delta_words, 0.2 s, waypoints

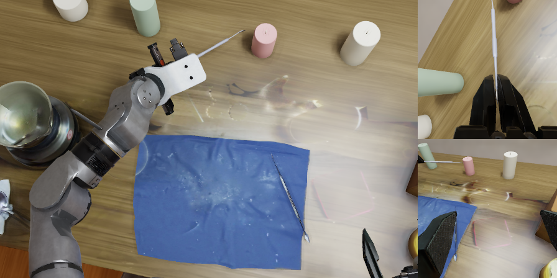R 277 792 54, -19 29 94, 98 6 18, 82. L -52 878 352, 36 70 61, 42 46 -78, 2. Camera 973, 0 97 24, 100 0 0

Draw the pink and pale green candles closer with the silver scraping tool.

R right 0 tipaway 0 L right 9 down 8 away 6 ccw 1 tipleft 1 close 2
